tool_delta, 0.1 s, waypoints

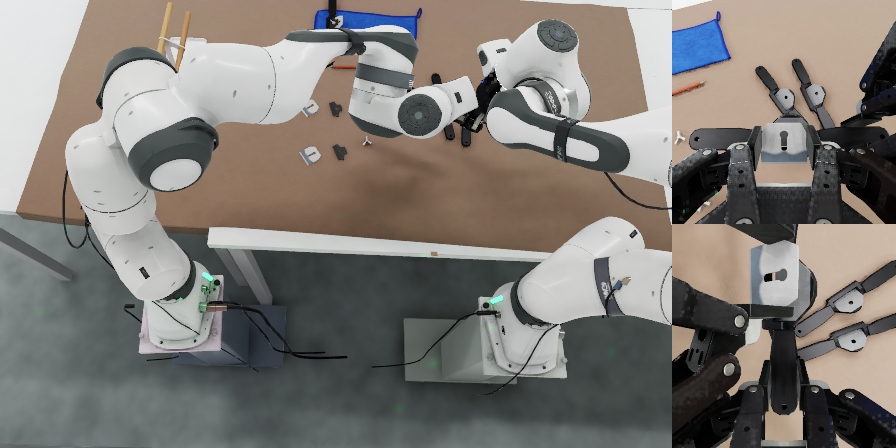R 313 964 650, -16 97 17, 44 -9 89, 24. L 241 940 674, 29 75 60, 89 1 -45, 44. Camera 1114, 1 93 37, 100 -1 0

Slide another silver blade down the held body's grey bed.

R500499500499500500476 L515508505501502499460
